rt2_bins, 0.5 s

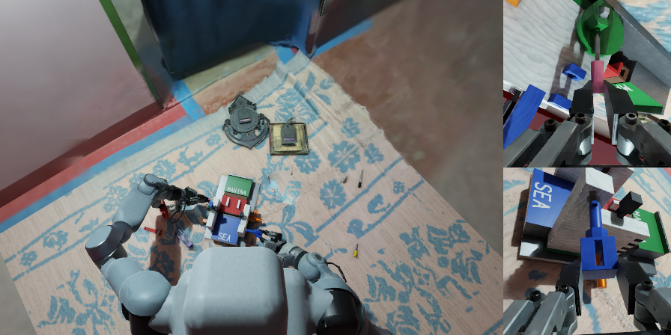R 263 -56 159, 50 61 -62, 85 -20 50, 28. L 425 183 100, -1 -78 -63, 87 30 -39, 10. Camera 48 -24 1555, 35 0 -94, 0 -100 0

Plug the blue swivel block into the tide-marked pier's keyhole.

0 128 128 128 128 128 128 255 126 129 126 130 126 128 255
